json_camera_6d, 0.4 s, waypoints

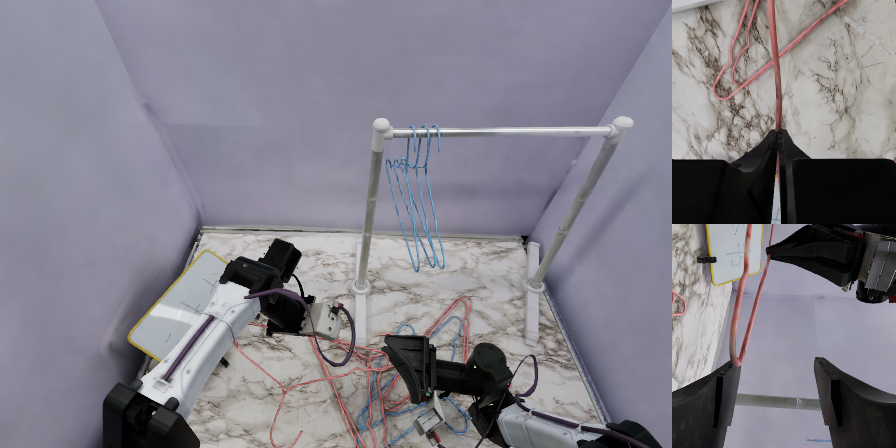R 111 262 722, -99 -11 12, -3 -61 -79, 63. L -84 235 756, 45 61 66, -24 79 -57, 3. Camera 896, 1 -69 -72
{"right": {"position": [0.111, 0.262, 0.722], "rotation": [-0.161, 0.786, -0.597, -0.033, -0.608, -0.793], "gripper": 0.063}, "left": {"position": [-0.084, 0.235, 0.756], "rotation": [0.863, -0.098, -0.495, -0.235, 0.790, -0.566], "gripper": 0.003}}

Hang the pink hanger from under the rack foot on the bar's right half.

{"right": {"position": [0.094, 0.273, 0.724], "rotation": [-0.065, 0.779, -0.624, -0.045, -0.627, -0.778], "gripper": 0.063}, "left": {"position": [-0.079, 0.232, 0.748], "rotation": [0.836, -0.114, -0.536, -0.257, 0.783, -0.566], "gripper": 0.000}}
